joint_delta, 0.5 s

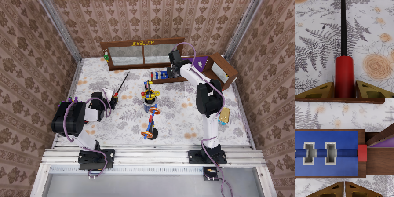R joints 19 122 101 -39 8 11, 508 -146 106, 51 4 -86, 11 -99 2, 0. L joints -5 95 23 39 16 11, 369 246 40, 79 -30 -53, -35 -93 0, 20. Camera -172 -22 947, 50 4 -86, 2 -100 -4

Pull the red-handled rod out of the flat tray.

L500560493553507500480
